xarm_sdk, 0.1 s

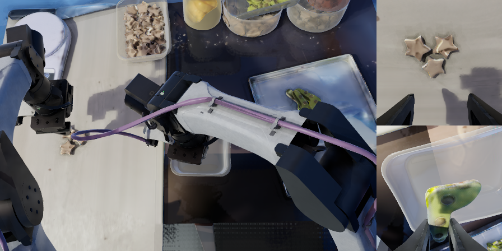R 291 6 99, 10 -12 -99, 91 -38 14, 17. L 393 275 105, 3 -2 -100, 99 -11 3, 48. Camera -1 8 860, 41 1 -91, -14 -99 -8
right.set_servo_cartesian([291.0, 5.6, 98.5, 171.7, 4.3, 66.9])
right.set_gripper_position(157)
left.set_servo_cartesian([393.3, 274.8, 105.4, 178.1, 0.8, 83.6])
left.set_gripper_position(457)

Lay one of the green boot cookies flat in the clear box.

right.set_servo_cartesian([288.2, -0.2, 83.1, 171.9, 6.1, 68.0])
right.set_gripper_position(137)
left.set_servo_cartesian([385.8, 274.5, 91.0, 180.6, 0.7, 84.1])
left.set_gripper_position(450)
